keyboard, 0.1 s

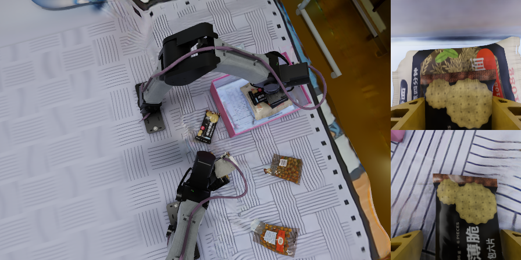R 83 799 -7, 47 83 31, 56 0 -83, 68. L 286 762 270, 38 91 16, 38 0 -92, 51. Camera 804, 0 99 16, 100 0 0

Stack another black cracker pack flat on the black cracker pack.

R> x6 L> x3
